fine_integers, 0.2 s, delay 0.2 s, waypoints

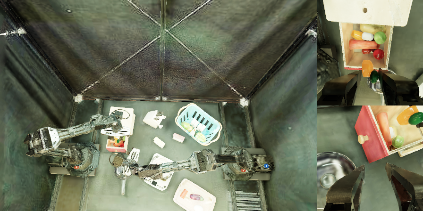R 16 198 111, 52 52 -68, 85 -36 37, 34. L 94 248 159, -14 9 -99, -1 -100 -8, 28. Camera -210 6 1259, 43 1 -90, 3 -100 0
1554,19814,11091,-21966,-17114,-12141,3411,9364,24806,15880,-30481,130,2163,2844

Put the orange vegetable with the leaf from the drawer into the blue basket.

1359,19609,10691,-22019,-17255,-12150,3356,10498,19834,18880,-31352,1868,1515,0
